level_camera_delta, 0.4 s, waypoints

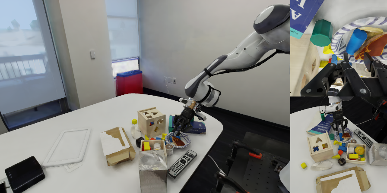R 167 547 784, -54 82 -21, 45 7 -89, 35. Camera 612, -1 37 93, 100 4 0

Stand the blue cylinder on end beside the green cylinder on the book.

R536514503525525493500
